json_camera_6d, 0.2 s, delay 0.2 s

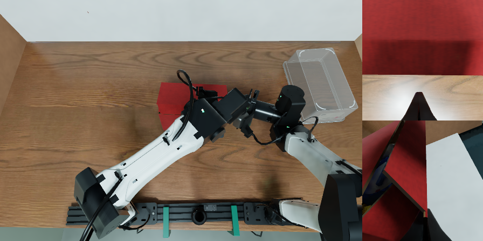R 147 -63 682, -91 -30 30, 0 -70 -71, 2. L 66 10 650, 2 -3 100, 100 4 -2, 0. Camera 820, -2 -37 -93
{"right": {"position": [0.147, -0.063, 0.682], "rotation": [-0.424, 0.644, -0.637, 0.000, -0.703, -0.711], "gripper": 0.002}, "left": {"position": [0.066, 0.010, 0.650], "rotation": [0.044, -0.999, -0.029, 0.999, 0.044, -0.021], "gripper": 0.000}}

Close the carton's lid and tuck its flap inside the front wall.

{"right": {"position": [0.147, -0.063, 0.682], "rotation": [-0.423, 0.647, -0.634, -0.001, -0.700, -0.714], "gripper": 0.000}, "left": {"position": [0.061, -0.005, 0.672], "rotation": [0.045, -0.997, -0.063, 0.998, 0.047, -0.031], "gripper": 0.000}}
